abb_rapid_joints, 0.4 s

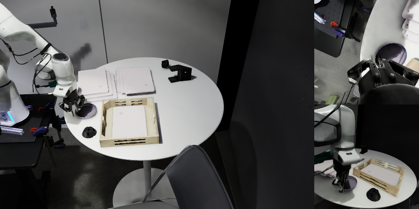R joints 11 -9 -28 -154 -6 147 48, 392 -113 24, 0 0 -100, 86 51 0, 25. Camera 828 -1202 1006, 0 76 -65, 100 0 0
MoveAbsJ [11.0,-8.9,-28.0,-154.5,-6.2,146.7,48.1], vmax, fine, tool0;
g_MoveTo 25.1;

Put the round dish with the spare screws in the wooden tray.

MoveAbsJ [12.5,-7.4,-28.8,-153.7,-6.3,146.9,48.6], vmax, fine, tool0;
g_MoveTo 0.2;
